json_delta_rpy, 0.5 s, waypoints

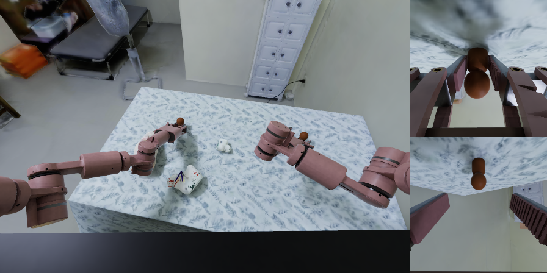R 551 -389 100, 57 -67 -48, 77 64 1, 81. L 680 113 23, 79 -21 -58, 26 97 1, 31. Base. Head 0 52. Camera 60 0 722, 62 0 -78, -1 -100 0

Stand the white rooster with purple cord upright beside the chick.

{"right": {"position": {"x": 0.0, "y": 0.2, "z": 0.1}, "rotation": {"roll": 0.1, "pitch": 0.0, "yaw": 0.0}, "grip": 1.00}, "left": {"position": {"x": -1.3, "y": 0.7, "z": -2.2}, "rotation": {"roll": -0.1, "pitch": 0.2, "yaw": 0.1}, "grip": 0.62}, "base": {"forward": -0.2, "left": -0.1, "turn_left": 0.0}, "head": {"pan": 0.0, "tilt": -0.2}}
